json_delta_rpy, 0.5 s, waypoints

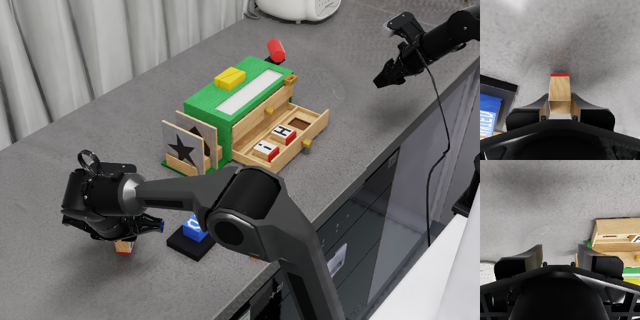R 274 -316 128, 64 -3 -77, 4 100 -1, 47. L 433 310 47, 28 -43 -86, 84 54 0, 25. Camera -188 752 806, 49 -60 -63, -78 -63 0

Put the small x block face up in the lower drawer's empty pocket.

{"right": {"position": {"x": -1.4, "y": 124.1, "z": 16.1}, "rotation": {"roll": -6.9, "pitch": -17.1, "yaw": 27.2}}, "left": {"position": {"x": -45.4, "y": -63.9, "z": 85.5}, "rotation": {"roll": -9.9, "pitch": -0.5, "yaw": 12.9}, "grip": 0.00}}
